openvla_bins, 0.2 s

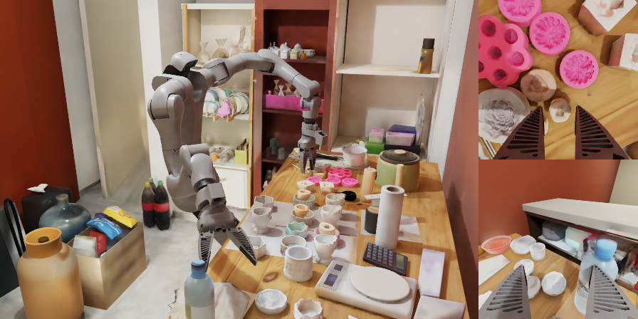R -23 265 1078, 28 70 -65, -95 11 -29, 119. L 339 48 2146, 0 94 35, -74 23 -63, 60. Base. Camera 821, 0 -94 -34

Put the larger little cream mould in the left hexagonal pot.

128 128 128 128 128 128 252 126 133 129 128 127 129 128 128 128 128
